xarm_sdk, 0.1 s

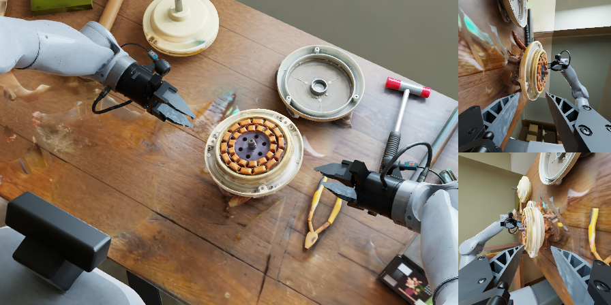R 426 -198 165, 5 88 -47, -1 -47 -88, 44. L 420 89 133, -9 -98 -20, -1 -20 98, 44. Camera 3 -233 1087, 38 21 -90, 48 -88 0
right.set_servo_cartesian([425.8, -198.4, 164.8, -118.2, -0.8, -2.6])
right.set_gripper_position(454)
left.set_servo_cartesian([420.3, 88.8, 133.4, 101.6, 0.5, -4.9])
left.set_gripper_position(457)

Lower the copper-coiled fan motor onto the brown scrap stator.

right.set_servo_cartesian([424.0, -201.8, 172.0, -118.1, -0.9, -2.5])
right.set_gripper_position(457)
left.set_servo_cartesian([418.1, 91.4, 139.9, 101.5, 0.4, -5.1])
left.set_gripper_position(451)
